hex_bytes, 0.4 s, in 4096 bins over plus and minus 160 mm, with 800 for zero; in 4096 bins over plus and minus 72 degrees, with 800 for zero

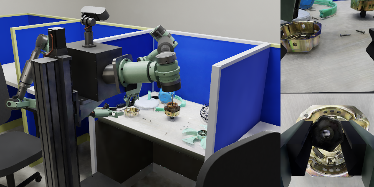R -67 794 1973, -20 94 29, 83 1 56, 27. L -129 795 1854, 83 17 53, 54 -1 -84, 73. Camera 871, 0 34 94, 100 0 0

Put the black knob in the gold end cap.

78F8328FB802802801CB9800800800800800800032
